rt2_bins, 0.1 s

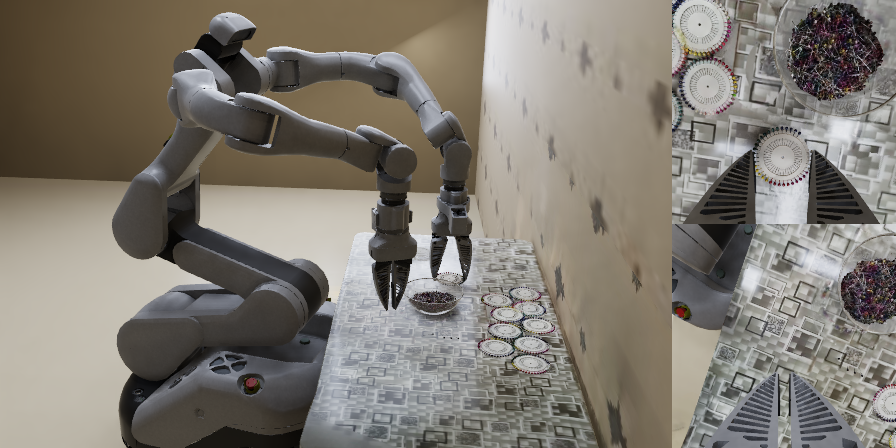R 460 -160 98, 0 0 -100, 82 57 0, 13. L 524 186 33, 0 0 -100, -93 -38 0, 72. Base. Camera 866 -1613 834, -32 88 -34, 94 35 0

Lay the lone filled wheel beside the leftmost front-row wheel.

0 128 128 128 128 128 128 228 129 128 130 128 128 128 110 128 128 128
